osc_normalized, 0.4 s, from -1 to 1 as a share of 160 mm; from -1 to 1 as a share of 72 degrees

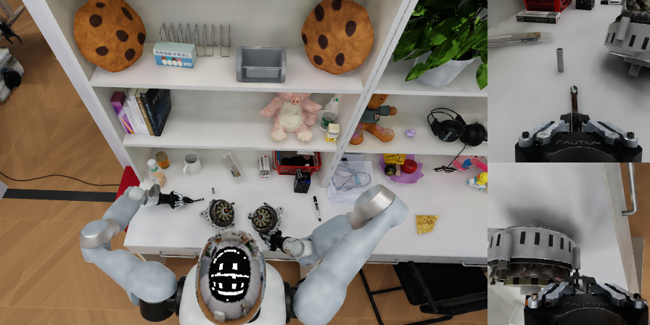R 347 -94 76, 47 54 -70, -88 33 -34, 13. L 533 268 8, 25 -78 -57, -95 -30 -1, 10. Camera -143 -26 1368, 57 2 -82, 5 -100 1

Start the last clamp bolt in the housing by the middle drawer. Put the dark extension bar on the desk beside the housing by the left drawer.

[-0.005, 0.005, 0.005, 0.000, 0.000, 0.000, 0.44, 0.023, -0.006, 0.029, -0.006, -0.008, 0.001, 0.40]
